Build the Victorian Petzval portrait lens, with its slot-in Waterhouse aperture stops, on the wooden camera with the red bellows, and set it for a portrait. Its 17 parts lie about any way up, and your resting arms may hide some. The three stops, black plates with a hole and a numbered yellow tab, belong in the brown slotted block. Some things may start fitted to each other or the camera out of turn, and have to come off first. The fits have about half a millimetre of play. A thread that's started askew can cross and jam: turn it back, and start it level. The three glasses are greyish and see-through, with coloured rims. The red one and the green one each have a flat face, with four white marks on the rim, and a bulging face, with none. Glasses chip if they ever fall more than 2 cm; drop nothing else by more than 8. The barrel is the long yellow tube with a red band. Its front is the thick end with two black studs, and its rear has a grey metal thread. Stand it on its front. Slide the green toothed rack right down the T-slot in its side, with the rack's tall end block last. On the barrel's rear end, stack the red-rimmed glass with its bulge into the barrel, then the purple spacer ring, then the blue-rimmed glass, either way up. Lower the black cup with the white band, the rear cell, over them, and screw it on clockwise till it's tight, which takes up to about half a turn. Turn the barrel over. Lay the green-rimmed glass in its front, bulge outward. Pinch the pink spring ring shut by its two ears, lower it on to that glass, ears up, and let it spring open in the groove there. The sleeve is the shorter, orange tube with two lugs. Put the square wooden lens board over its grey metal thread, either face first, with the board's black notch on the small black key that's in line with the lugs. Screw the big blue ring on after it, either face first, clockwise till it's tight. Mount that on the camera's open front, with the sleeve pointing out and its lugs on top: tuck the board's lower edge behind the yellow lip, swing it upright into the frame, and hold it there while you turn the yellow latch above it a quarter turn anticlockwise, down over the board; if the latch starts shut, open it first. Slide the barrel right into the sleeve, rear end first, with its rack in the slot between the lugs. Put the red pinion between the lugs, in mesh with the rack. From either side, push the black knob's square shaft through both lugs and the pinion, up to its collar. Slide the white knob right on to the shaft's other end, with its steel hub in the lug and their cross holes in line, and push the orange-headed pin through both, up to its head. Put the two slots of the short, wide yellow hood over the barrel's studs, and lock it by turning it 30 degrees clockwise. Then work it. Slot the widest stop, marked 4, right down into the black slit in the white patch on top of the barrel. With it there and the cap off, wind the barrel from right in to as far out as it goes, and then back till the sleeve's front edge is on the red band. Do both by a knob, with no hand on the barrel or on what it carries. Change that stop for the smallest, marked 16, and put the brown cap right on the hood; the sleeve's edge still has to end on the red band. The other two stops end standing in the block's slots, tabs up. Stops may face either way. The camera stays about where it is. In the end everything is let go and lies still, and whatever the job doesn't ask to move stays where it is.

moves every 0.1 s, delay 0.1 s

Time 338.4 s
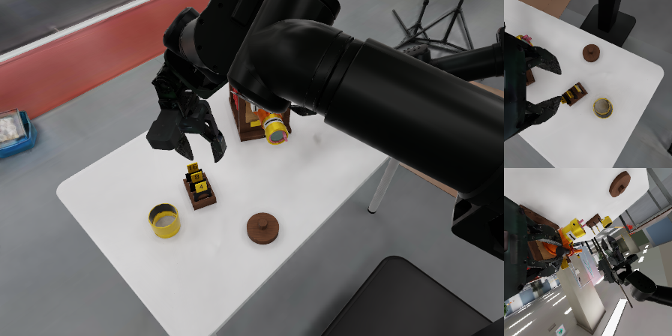C551 R522660437401508491489412546028e657614426 L470668389511599500404511524059e506559334

L488510484496509504506
L487511483496509504509
L481514480495514505507
L486510484496508503505
L487511483496508504509
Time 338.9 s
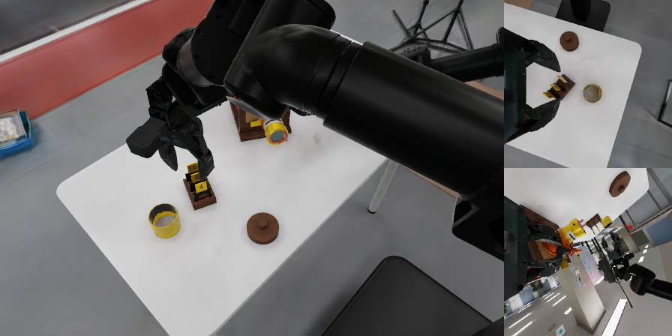C551 R522660437401508491489412546028e657614426 L461674380501600491410505543071e505561333

L481513480496514506507e494505491
L487510484497509504506e494505491
L490510486497507502509
L488510489497510503507
L487510485496508504505
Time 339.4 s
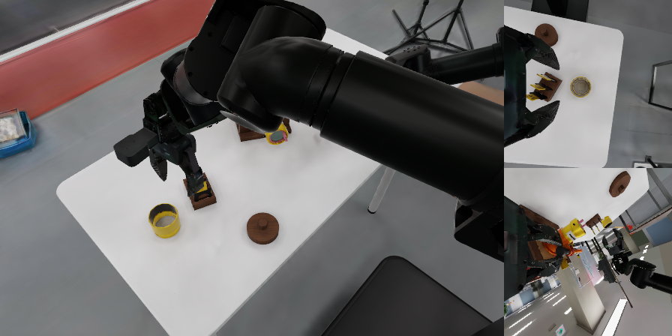C551 R522660437401508491489412546028e657614426 L454679373492599486419502559081e503563330

L491507488497505503500
L494506492498505502507
L493505493499505502506
L493505492498504502505
L494504493498503501500
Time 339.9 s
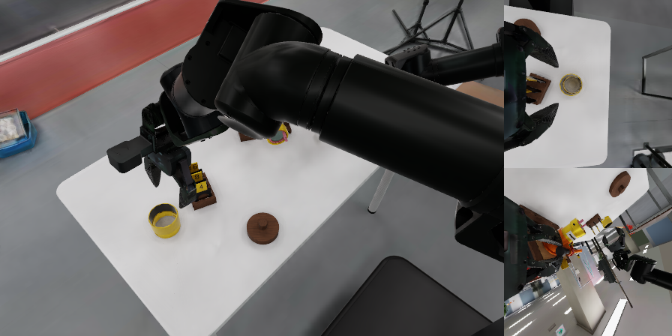C551 R522660437401508491489412546028e657614426 L449682368485598483426500567089e503564329

L495504495499503501500
L495503495499503502500
L495503494499503502500
L496503495499503501500
L497501497
